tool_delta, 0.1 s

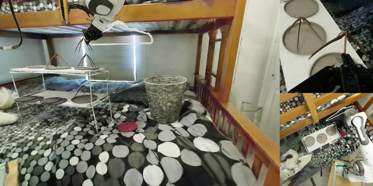R -313 -31 928, -67 59 45, 59 6 80, 3. Camera 587, -1 31 95, 100 2 0

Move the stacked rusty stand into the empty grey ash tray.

R523502479500498500497
